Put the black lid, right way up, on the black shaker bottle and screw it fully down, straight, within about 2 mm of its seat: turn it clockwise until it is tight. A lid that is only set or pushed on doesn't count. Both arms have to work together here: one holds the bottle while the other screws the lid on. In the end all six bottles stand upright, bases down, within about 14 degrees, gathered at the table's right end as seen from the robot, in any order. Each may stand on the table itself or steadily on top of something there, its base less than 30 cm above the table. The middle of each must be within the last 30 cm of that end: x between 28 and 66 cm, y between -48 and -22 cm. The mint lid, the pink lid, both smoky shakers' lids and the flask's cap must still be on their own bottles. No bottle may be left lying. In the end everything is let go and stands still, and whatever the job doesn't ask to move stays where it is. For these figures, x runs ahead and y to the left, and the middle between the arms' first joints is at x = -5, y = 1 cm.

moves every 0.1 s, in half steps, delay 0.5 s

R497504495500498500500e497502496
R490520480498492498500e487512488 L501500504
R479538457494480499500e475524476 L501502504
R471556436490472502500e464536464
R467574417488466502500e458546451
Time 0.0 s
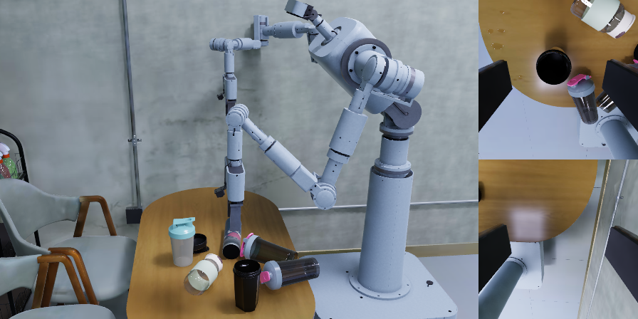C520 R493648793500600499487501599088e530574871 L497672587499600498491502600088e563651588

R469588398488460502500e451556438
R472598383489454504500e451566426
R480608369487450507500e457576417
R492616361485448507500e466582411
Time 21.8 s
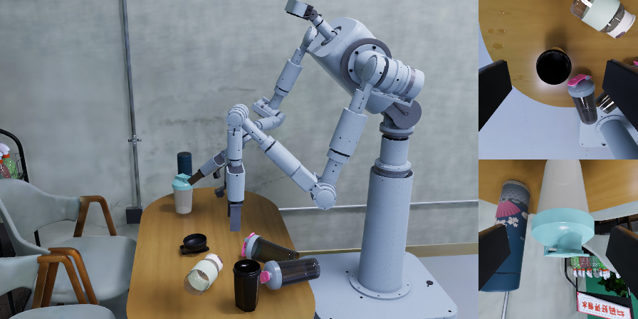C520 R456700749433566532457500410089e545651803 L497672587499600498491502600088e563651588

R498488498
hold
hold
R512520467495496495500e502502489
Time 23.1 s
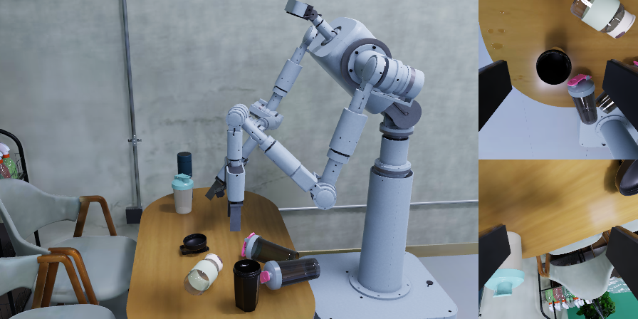C520 R479704704446584501468480407089e543650787 L497672587499600498491502600088e563651588

R632506396482500473500e522490445
R548500464494500491500e508496480
R507500495
hold
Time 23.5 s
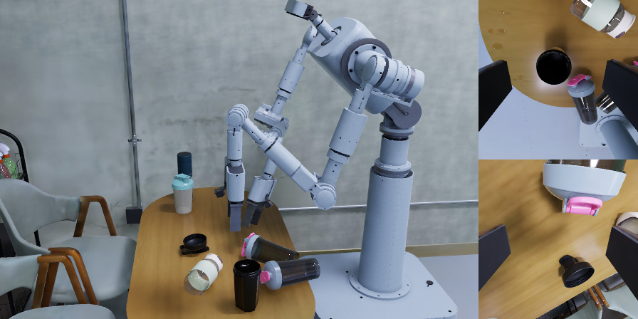C520 R514717666470592476464465413089e548649772 L497672587499600498491502600088e563651588

hold
hold
R499512496
R499522494
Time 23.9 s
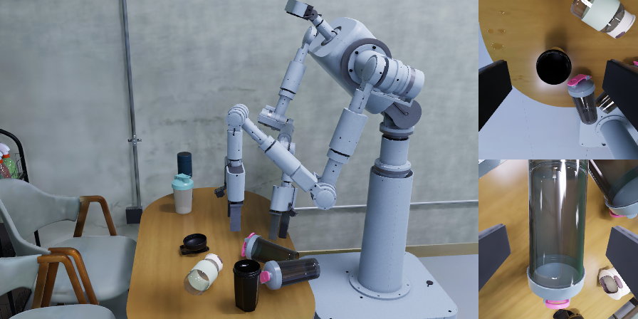C520 R536718649484592465459462417089e551648763 L497672587499600498491502600088e563651588

R499526494
R499520494
R497518495
R495524493
R495526493
R495524493
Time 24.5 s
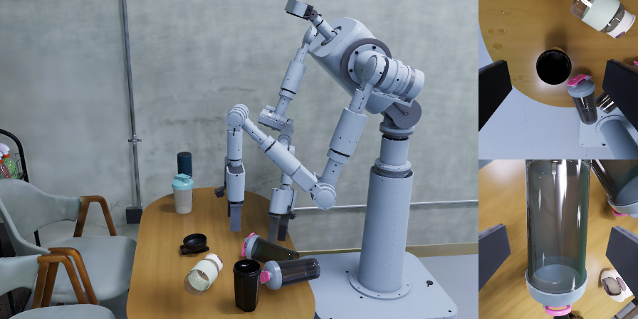C520 R535722648484592465458462418089e551648762 L497672587499600498491502600088e563651588

R497518495
R495518495
R494522491
R495524493
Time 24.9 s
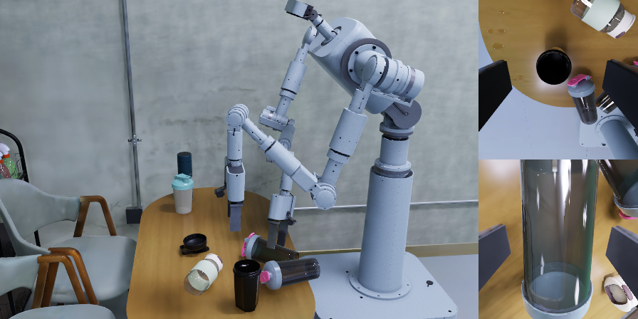C520 R534727646484592465458462417089e552647760 L497672587499600498491502600088e563651588

R494524491
R495518495
R500506498500500500460
R500500500500500500460
